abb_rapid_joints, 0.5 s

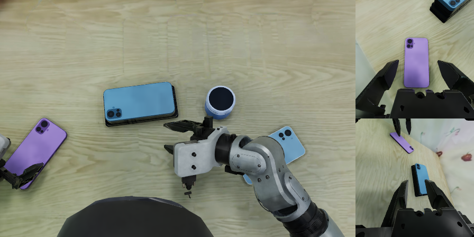R joints -24 -33 21 -34 -12 19 57, 236 1 114, 28 82 -51, 87 0 49, 34. L joints 10 51 32 -18 -10 45 -63, 210 290 53, 51 -35 -78, -56 -83 1, 82. Camera 111 -15 705, 26 0 -97, 1 -100 0
T_ROB_R: MoveAbsJ [-23.7,-33.1,21.4,-33.8,-12.3,19.2,57.0], vmax, fine, tool0;
T_ROB_R: g_MoveTo 34.2;
T_ROB_L: MoveAbsJ [9.6,50.7,31.8,-18.2,-10.4,45.0,-63.4], vmax, fine, tool0;
T_ROB_L: g_MoveTo 81.8;

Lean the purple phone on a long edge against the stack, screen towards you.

T_ROB_R: MoveAbsJ [-39.3,-32.8,32.5,-20.4,-13.8,-11.1,61.6], vmax, fine, tool0;
T_ROB_R: g_MoveTo 34.1;
